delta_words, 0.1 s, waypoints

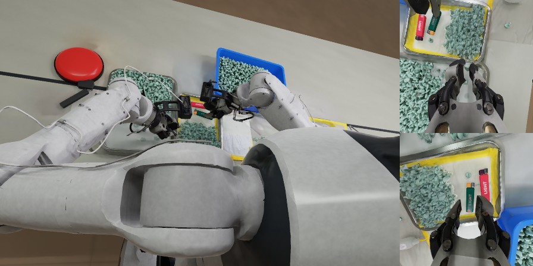R 259 760 505, -48 87 8, 15 0 99, 32. L 123 730 383, 67 74 10, 16 -1 -99, 9. Camera 802, 26 85 46, 96 -29 0

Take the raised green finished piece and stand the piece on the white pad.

R right 41 up 44 near 28 tipaway 1 ccw 3 tipleft 17 close 6 L right 86 up 8 near 1 cw 1 tipright 2 close 4
